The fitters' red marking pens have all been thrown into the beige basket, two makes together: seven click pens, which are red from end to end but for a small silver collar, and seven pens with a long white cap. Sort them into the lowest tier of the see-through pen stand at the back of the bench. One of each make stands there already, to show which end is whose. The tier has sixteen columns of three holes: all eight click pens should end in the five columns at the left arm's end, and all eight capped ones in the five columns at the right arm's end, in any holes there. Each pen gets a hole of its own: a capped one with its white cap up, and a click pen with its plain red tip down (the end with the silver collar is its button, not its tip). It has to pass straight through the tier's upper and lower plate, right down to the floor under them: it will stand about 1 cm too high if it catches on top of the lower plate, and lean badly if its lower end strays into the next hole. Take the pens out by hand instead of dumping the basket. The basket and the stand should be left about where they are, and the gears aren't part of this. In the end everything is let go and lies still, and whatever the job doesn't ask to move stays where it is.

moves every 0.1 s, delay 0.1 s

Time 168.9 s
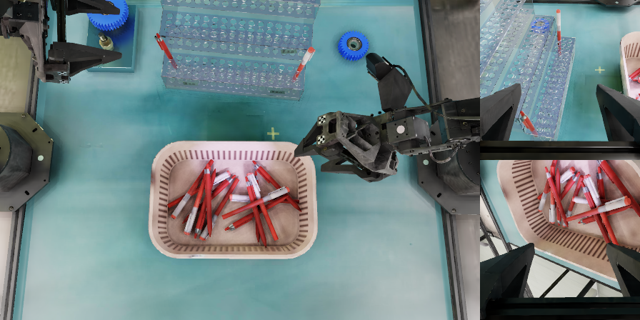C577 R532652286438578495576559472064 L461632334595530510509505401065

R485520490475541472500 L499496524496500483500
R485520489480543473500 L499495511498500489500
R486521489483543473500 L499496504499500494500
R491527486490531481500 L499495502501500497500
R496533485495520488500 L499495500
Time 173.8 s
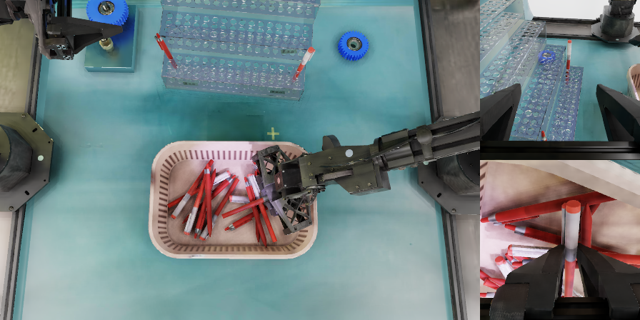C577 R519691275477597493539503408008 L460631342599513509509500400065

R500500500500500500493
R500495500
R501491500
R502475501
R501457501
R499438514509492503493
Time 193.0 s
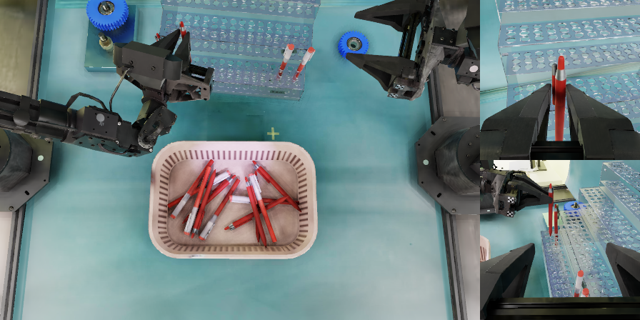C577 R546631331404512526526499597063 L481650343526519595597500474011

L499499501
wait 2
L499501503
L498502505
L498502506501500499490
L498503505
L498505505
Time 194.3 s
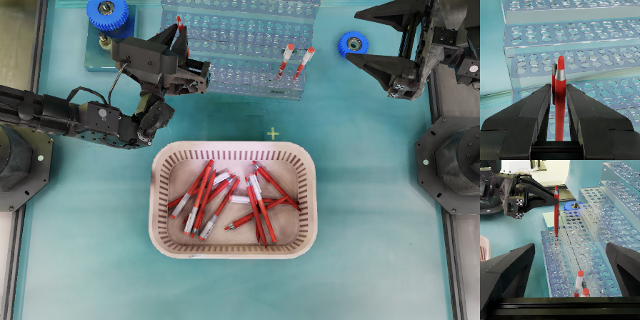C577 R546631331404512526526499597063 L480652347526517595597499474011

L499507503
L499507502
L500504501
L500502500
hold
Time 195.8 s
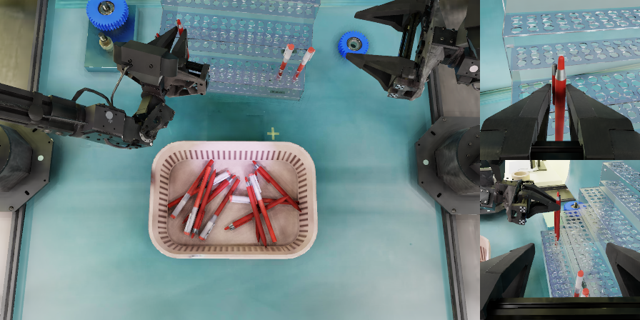C577 R546631331404512526526499597063 L479656348526517595597499474011

L500507500
L500508500
L500508500
L500507500
L499508500
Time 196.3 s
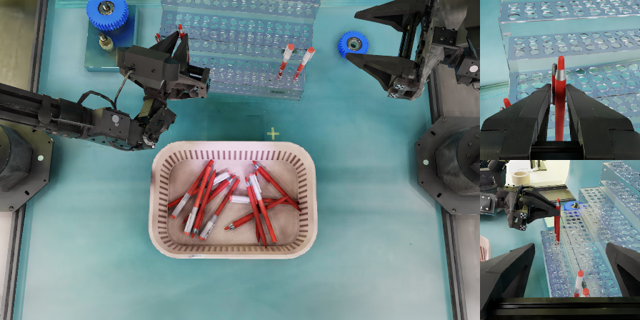C577 R546631331404512526526499597063 L480660348526517595597499474011

L499508500
L499507500
L500507500
L499509500
L499508500
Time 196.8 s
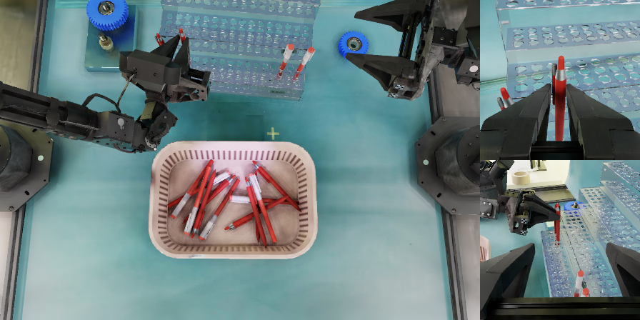C577 R546631331404512526526499597063 L480663348526517595597499474011

L499507500
L499508500
L499507500
L501506502498500500490
L502506504496500499490
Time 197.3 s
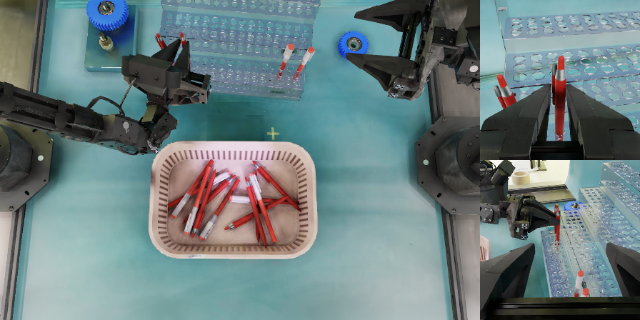C577 R546631331404512526526499597063 L479666348526517595596499474011

L501505503497500499490
L500504502498499500490
hold
hold
hold
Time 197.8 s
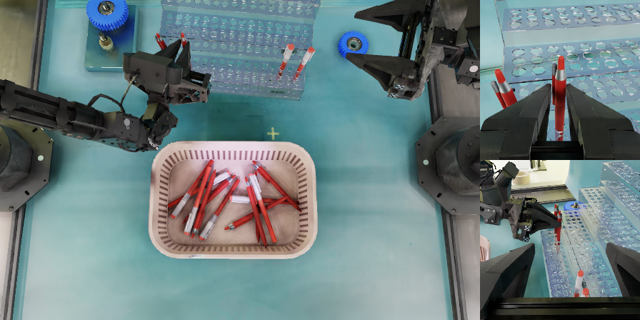C577 R546631331404512526526499597063 L479668349526520594597499474011

hold
hold
hold
R496502497501500498500 L501498500500500500514
R492505494503499496500
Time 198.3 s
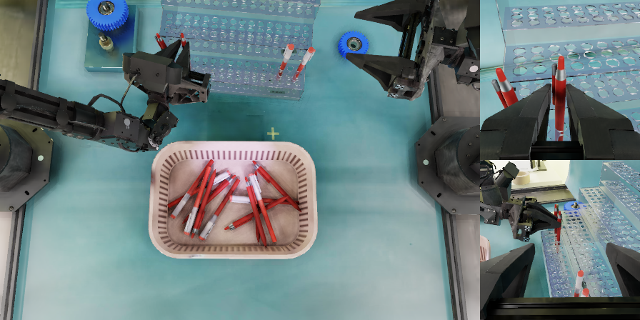C577 R546631331404512526526499597063 L479669349525521595597499474011

R480509484507496491500 L500498496
R471512477511493486500 L499497492500501500492
R464514472513492481500 L497493482499502500491
R461513470515492479500 L494489473498503500494
R457516467518491476500 L492486475492508501500
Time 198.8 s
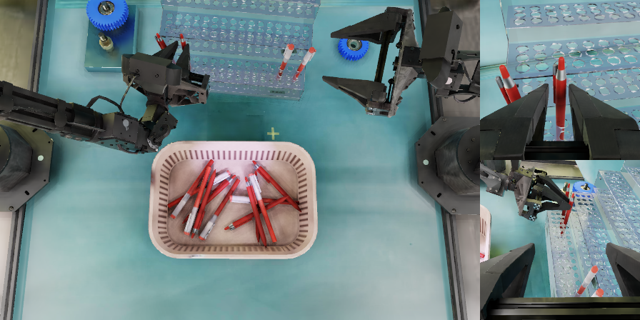C577 R537638323407528523518481596063 L478668347525522594597499475016

R454516464519490473500 L490485483486513502500
R451518462520489469500 L488483493482517501540
R450519460520490466500 L486482497480519500540
R451518460517490466500 L485482498483521499535
R453516461515490467500 L485482498485523498516
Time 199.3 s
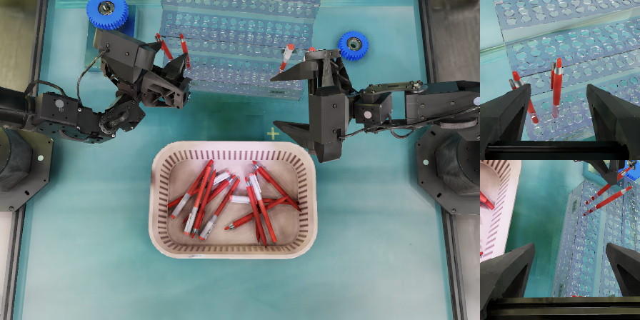C577 R519648310423559524490452587063 L476661341541540582590494458047

R457514464512491470500 L486482497489524497506
R460512467509491472500 L486481497492524496500
R463508468506491475500 L487482496496524496500
R465506470504491477500 L486482496499524495500
R466504471502490479500 L487482496502523494500
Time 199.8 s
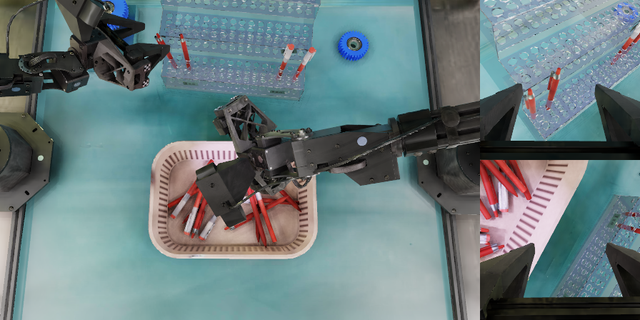C577 R499660295459587528449453572063 L469650341570547554567482428062

R468503471500489481500 L487482496504522493500
R469500473497489484500 L488483495506522493500
R471499473496488486500 L489482495507521491500
R473498475495488489500 L489482495509520491500
R475497476495488491500 L488481495509519490500
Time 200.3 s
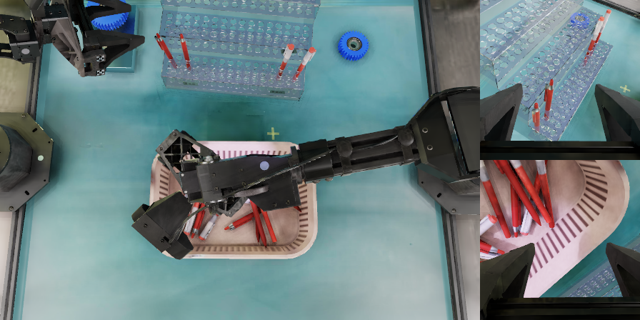C577 R486668285484596522426474562063 L464640341588534532538487408062

R483506477495491495500 L488481495510519488500
R491515477496493498500 L489480496510519487500
R496514480498495502500 L492486497506514489500
R498507483499497504500 L496490498503510491500
R500498489500498503500 L500493498501506494500
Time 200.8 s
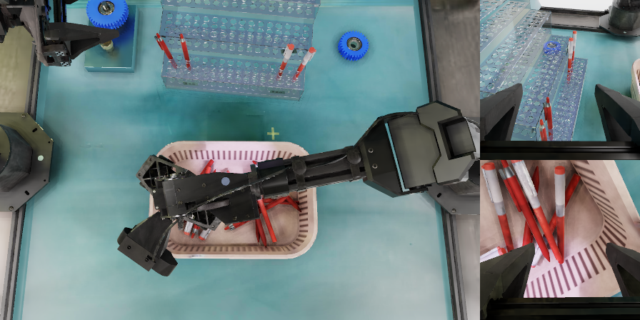C577 R481679278492598515418484555063 L458633340598517513513500401062

R500491493 L501494499499503496500
R499487496 L502495501
R499485496500500503500 L502496502
R498484496500500504500 L502497501
R498484496500499504500 L502497502
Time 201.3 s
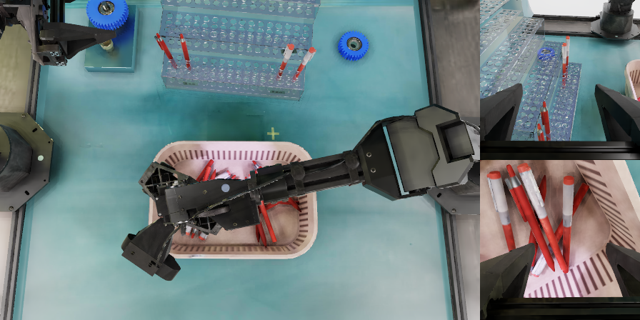C577 R481681276492598515418485555063 L458632340599514509509500400062

R499484496500499503500 L501497501
R499484497 L501498500
R499487499
R499492500
R499496501
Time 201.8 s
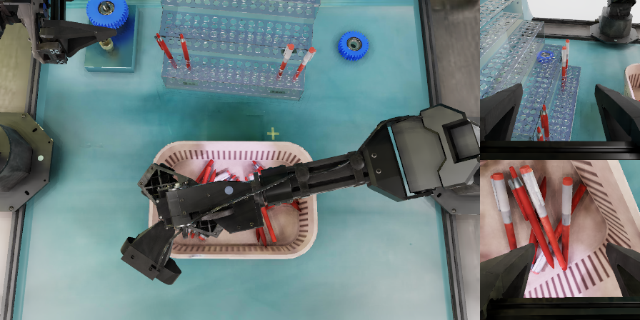C577 R481678275490598516418483554063 L458631340599513509509499400062

R499498501
hold
hold
R500510500500500499460
R500518499500500499460
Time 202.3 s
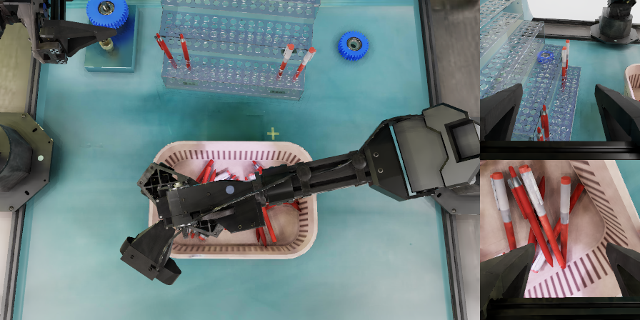C577 R481678275489598515418482554057 L458631340599513509509499400062

R498530500501501499472
R498541500501501499491
R499545501
R500544502502501497500
R500539504501501497500
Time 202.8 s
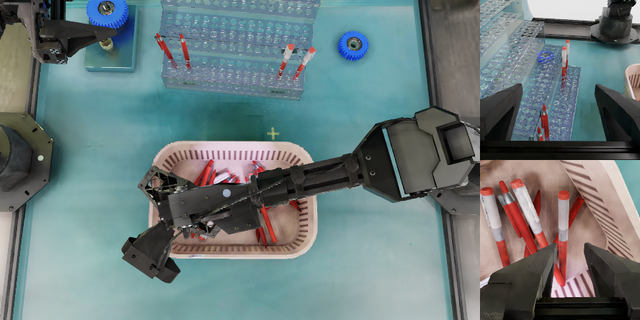C577 R479686275487598516419480554023 L458631340599513509509499400062

R501536506501501497500
R502529507
R503525507501501497500
R502515504501501498500
R502508501500501499500
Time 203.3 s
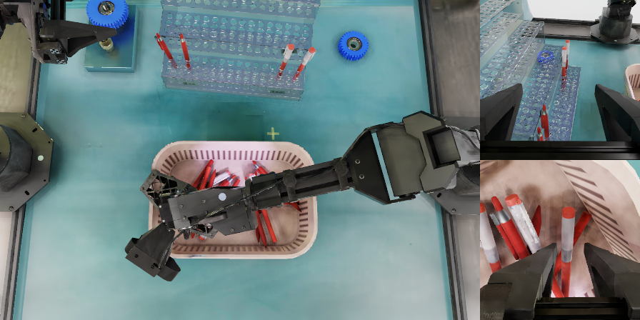C577 R478693275487598516418480554023 L458631340599513509509499400062

R502507501
R502507502
R502507503
R502507503
R502507502
R502507502
R502507502
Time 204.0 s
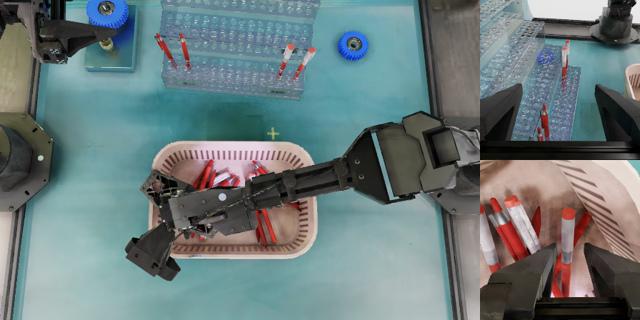C577 R478693275486598516419480554023 L458631340599513509509499400062

R502505502
R502505501
R501504501
R500503501
R500502501
hold
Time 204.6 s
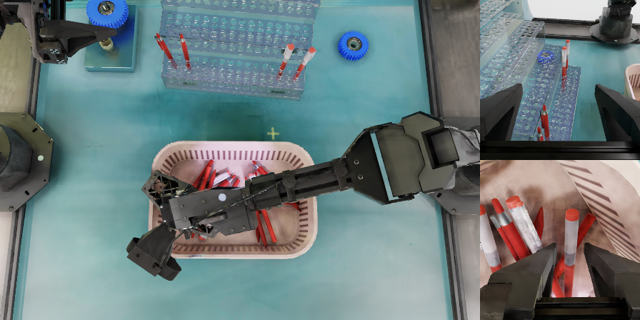C577 R478694275487598516418480555023 L458631340599513509509499400062

hold
hold
hold
hold
hold
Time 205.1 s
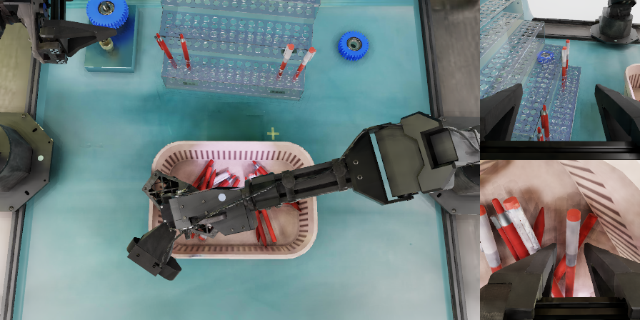C577 R478695275488598516418481555023 L458631340599513509509499400062

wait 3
R499499499500499500477
R499499500500500500477
R500500500500500500489
R500501500500500500492
R500499499500500500492
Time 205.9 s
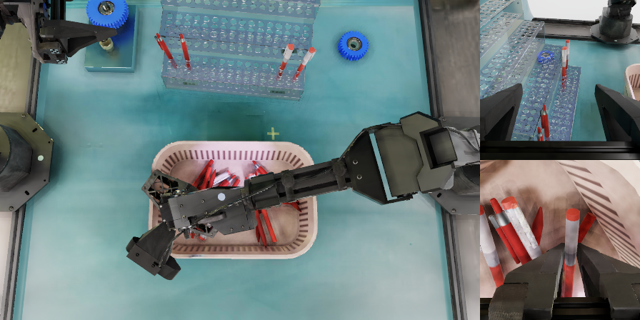C577 R478695276488598516419481555009 L458631340599513509509499400062

R500500500500500500492
R501497500
R501493499
R501478499
R501463498
R500441499501502502492
R500424500501504504492
R509431513507520507492
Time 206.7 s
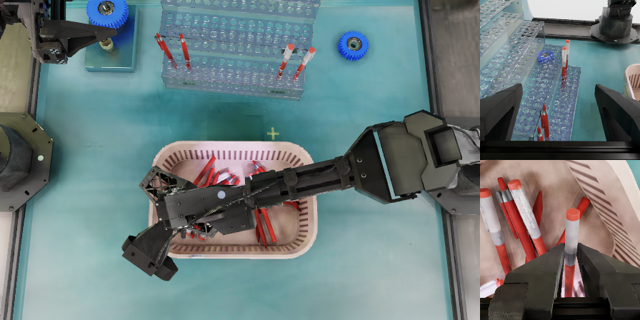C577 R479685276491598518419482556009 L458631340599513509509499400062

R517446524513536510492
R524459533518546515492
R530469537521548518492
R531470537522546523492
R531471539523545526492
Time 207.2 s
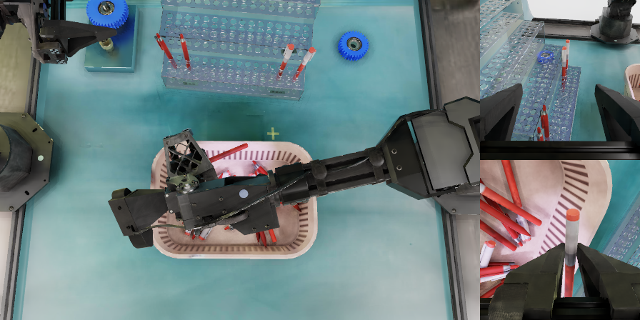C577 R488668290492589544472456585009 L458631340599513509509499400062

R531471540524542530492
R532471541525540533492
R532470541526536537492
R532470541527532539492
R531472542527527542492
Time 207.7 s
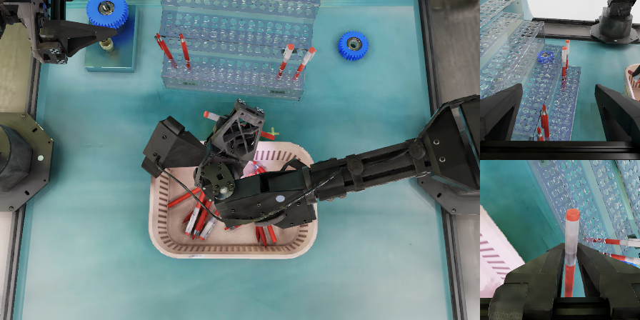C577 R501658308494564576554438557009 L458631340599513509509499400062

R532472542527524544492
R532472544526519545492
R532472545525515546492
R526483543521509537492
R520495539516505528492
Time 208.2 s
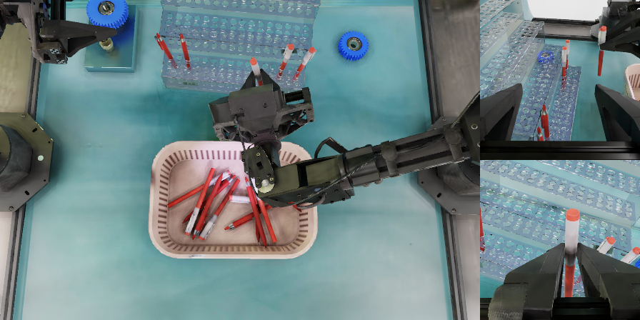C577 R514649326492529595598483513009 L458631340599513509509499400062

R511508530510502514492
R505514522505500505492
R501513512503499500492
R500512507503499498492
R501507504502499498492
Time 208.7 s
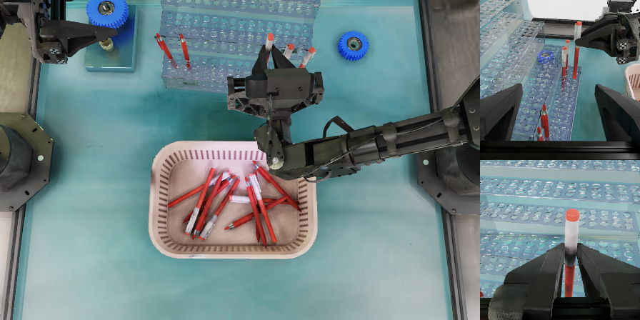C577 R517651336491518598600502508009 L458631340599513509509499400062

R501505502502499498492
R502505502502500498492
R502504502502500498492
R502504502502500498492
R502504502502500498492
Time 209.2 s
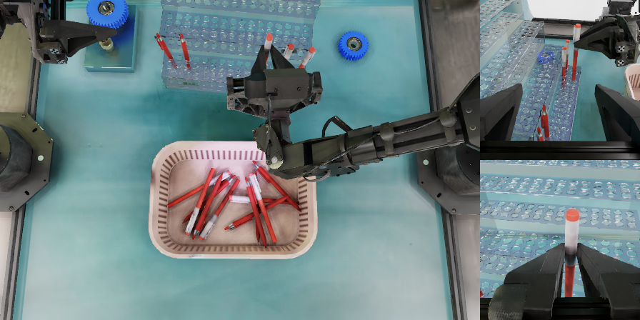C577 R517652337491518598600502509009 L458631340599513509509499400062

R502503501
R502502501
hold
hold
hold
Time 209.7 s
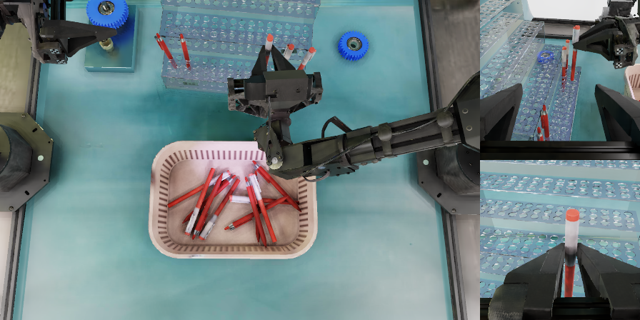C577 R517653337491516598600500509009 L458631340599513509509499400062

hold
R500500502
R501500505
R502501508
R501502508
R501501508
R501501506
R501503506
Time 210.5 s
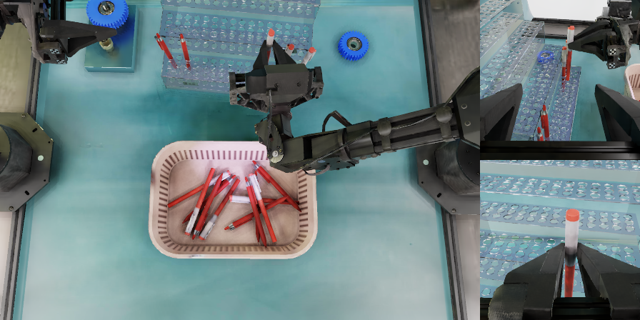C577 R518653340492516598600500509009 L458631340599513509509499400062

R501503506
R500502505
R500502505499500499492
R500504506
R501506505
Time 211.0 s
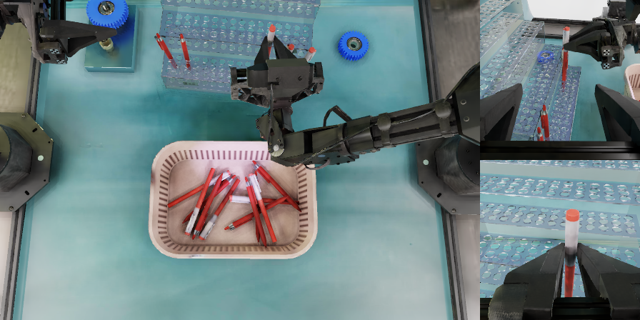C577 R518654342492517598600500508009 L458631340599513509509499400062

R501507505
R500504502
R499502500
hold
hold
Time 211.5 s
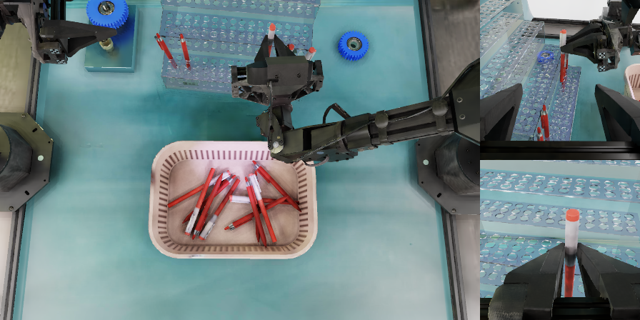C577 R519656344492517598600499508009 L458631340599513509509499400062

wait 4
R500502501
R500504500
R500507500
R501508500
R501508500
R501509500
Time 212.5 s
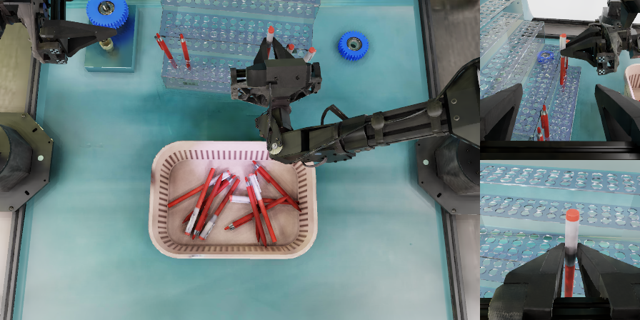C577 R518658344492517598600499509009 L458631340599513509509499400062

R500508499
R501508499
R501508500
R501507500
R500507500
